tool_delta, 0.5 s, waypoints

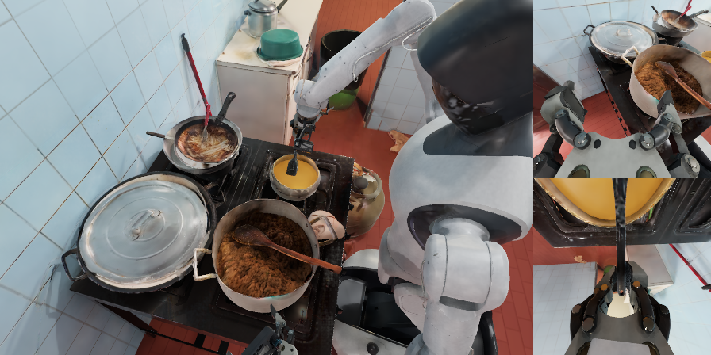R 129 804 841, -5 96 26, -98 -10 18, 14. L -40 718 139, -70 28 66, 68 -3 73, 121. Camera 988, 0 79 62, 100 0 0

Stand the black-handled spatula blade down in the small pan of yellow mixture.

R498489499500500500486
